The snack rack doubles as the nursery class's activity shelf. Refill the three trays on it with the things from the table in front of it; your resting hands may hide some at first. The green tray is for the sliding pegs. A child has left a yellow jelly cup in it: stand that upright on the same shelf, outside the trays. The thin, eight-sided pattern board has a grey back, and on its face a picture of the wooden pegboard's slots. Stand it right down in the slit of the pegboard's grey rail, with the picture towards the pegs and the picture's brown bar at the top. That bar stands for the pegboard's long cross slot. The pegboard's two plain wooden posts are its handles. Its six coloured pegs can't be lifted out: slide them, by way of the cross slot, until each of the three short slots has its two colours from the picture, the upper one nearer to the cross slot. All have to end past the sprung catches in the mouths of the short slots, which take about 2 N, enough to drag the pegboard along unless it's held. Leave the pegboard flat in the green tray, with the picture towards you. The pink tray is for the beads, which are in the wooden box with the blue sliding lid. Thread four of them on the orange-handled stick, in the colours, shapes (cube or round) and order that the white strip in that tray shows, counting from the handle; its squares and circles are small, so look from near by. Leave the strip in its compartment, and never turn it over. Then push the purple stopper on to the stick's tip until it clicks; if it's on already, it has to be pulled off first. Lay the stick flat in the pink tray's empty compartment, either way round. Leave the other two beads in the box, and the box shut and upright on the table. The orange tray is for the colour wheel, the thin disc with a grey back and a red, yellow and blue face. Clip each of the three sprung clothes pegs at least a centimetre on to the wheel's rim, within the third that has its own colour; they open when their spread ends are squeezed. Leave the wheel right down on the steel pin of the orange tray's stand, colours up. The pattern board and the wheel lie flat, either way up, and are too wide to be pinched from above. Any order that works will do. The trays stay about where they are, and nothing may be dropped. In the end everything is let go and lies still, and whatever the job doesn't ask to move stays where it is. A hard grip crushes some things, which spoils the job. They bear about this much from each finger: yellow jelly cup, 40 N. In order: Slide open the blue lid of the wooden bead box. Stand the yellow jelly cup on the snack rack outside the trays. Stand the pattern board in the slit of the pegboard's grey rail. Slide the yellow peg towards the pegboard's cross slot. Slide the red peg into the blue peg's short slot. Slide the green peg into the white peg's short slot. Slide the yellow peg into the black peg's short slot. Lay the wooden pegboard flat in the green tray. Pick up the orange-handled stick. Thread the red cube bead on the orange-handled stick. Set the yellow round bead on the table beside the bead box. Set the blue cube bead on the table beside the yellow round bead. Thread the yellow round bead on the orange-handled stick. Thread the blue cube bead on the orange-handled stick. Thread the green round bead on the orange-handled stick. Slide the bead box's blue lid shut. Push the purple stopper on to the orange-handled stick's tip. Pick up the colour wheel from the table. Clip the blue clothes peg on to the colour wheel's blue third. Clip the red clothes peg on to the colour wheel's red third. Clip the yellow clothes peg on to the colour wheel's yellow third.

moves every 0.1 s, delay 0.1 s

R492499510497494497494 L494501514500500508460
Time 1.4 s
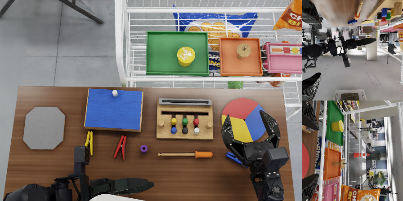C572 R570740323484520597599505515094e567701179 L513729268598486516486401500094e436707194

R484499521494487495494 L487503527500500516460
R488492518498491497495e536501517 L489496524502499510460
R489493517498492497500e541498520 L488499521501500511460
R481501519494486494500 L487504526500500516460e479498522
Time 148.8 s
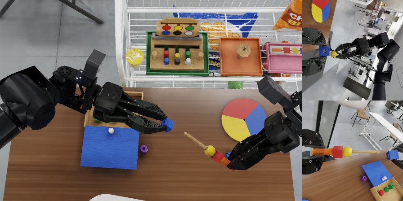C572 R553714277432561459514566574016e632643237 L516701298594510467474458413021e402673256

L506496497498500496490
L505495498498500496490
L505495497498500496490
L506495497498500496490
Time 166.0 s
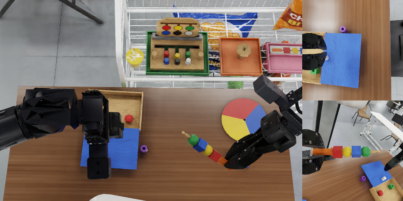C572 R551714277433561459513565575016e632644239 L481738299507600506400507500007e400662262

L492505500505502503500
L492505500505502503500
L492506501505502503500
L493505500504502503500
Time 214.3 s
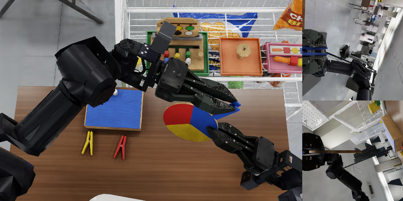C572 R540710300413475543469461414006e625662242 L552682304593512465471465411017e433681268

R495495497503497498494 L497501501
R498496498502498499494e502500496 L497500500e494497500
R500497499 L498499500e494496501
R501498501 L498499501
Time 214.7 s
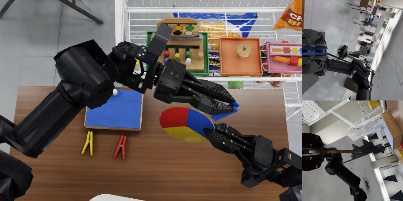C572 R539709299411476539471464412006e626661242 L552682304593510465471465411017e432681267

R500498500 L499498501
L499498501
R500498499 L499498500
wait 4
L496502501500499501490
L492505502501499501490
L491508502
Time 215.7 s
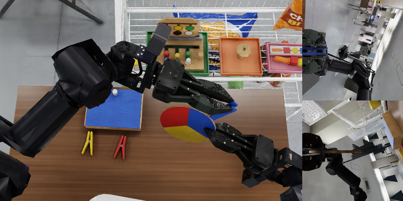C572 R539708299411476539471464411006e626661242 L550682304593511466471465411017e430681267

L492510500
L492513498
L490516497
L493512497
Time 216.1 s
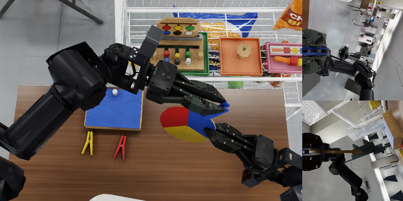C572 R539708299411476539471464411006e626661242 L547686305593511466472466410017e428681265

L498506498
L500502499500500501530
L500502500500500501530
L500502500500500500525
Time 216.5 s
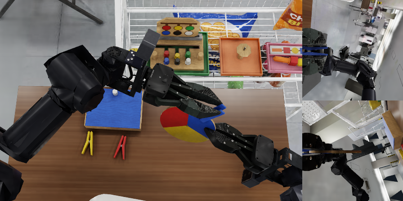C572 R539708299411476539471464411006e626661242 L546688304593512466472465410028e427682264

L500501500500500500511
hold
hold
hold
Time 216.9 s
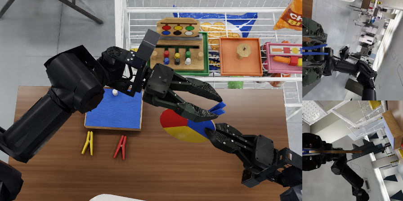C572 R539708299411476539471464411006e626661242 L546688304593512466472465410045e426682264

hold
L486489507499499502500
L473478514499497503500
L469481512498492507500
L472494502496489512500
L476501494495489513500
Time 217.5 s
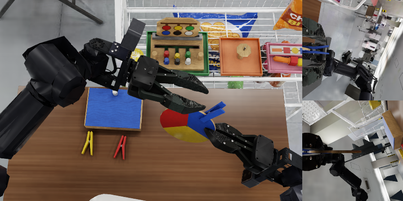C572 R539708299411476539471464411006e626661242 L536684308594520473483460410045e420678264

L478503493495488513500
L480505491495489513500
L480504492495489513500
L481504492495488513500
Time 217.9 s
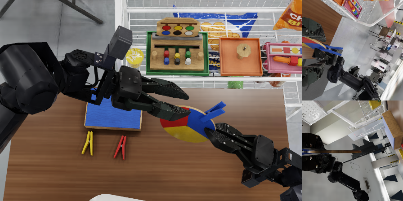C572 R539708299411476539471464411006e626661242 L527687305591539488508452413045e413677261

L482503491495489512500e492495498
L483506490495489511500e484487499
L479512493495488513500
L480515491494489514500
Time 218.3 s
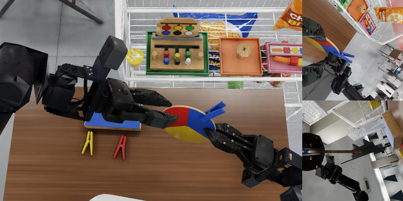C572 R539708299411476539471464411006e626661242 L519690303583556501534451420045e409675260

L480517491494489514500e476477496
L480521491494489514500e478479494
L478525490495489514500
L480527489495489514500
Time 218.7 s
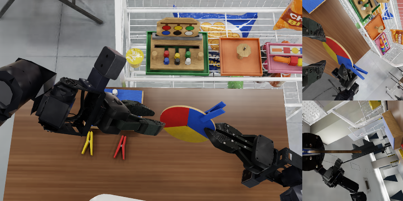C572 R539708299411476539471464411006e626661242 L511698300569572510557455432045e401668259

L480528489494489514500
L481529489494489513500
L482530491495489512500
L489521492496493508500
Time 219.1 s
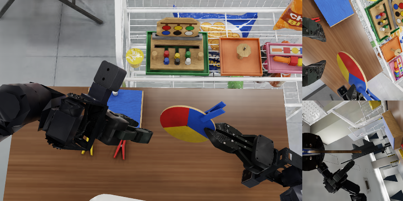C572 R539708299411476539471464411006e626661242 L502710297550585515576464446045e398666257

L489522491496494508500
L486527493495491510500
L489524491495493508500
L490524491496494508500
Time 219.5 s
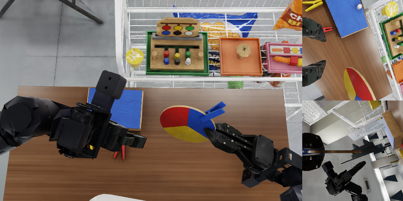C572 R539708299411476539471464411006e626661242 L496720295536592515586473457045e398668255

L487529492496492510500
L490525492496493508500e500498502
L490525491496493508500e500495504
L485525495497492510500
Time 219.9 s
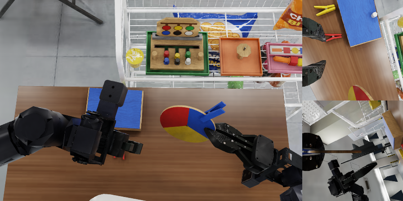C572 R539708299411476539471464411006e626661242 L491731292523596514593482469045e399670255

L488524493496493509500
L496513495498496504500
L496511496498497503500e499491506
L494512497498496504500e499488508
